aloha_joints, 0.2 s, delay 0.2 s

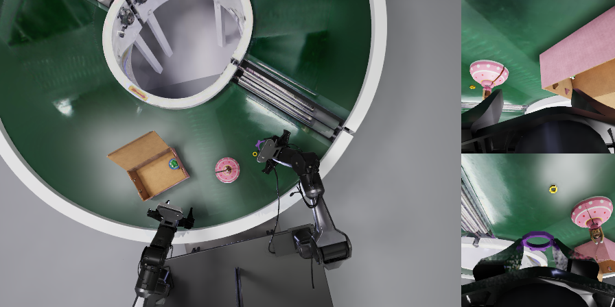R joints 1 101 -80 27 56 -60, 413 -227 156, 38 35 -86, -73 68 -4, 42. L joints -28 74 -51 -4 38 4, 280 128 156, 58 -29 -76, 50 87 4, 80. Camera 380 -85 1189, 4 -2 -100, -26 -97 1
[-0.494, 1.296, -0.897, -0.075, 0.663, 0.075, 0.94, 0.025, 1.761, -1.400, 0.476, 0.981, -1.047, 0.50]

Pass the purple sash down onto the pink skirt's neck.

[-0.494, 1.296, -0.897, -0.075, 0.663, 0.075, 0.94, 0.164, 1.778, -1.436, 0.547, 1.076, -1.153, 0.45]
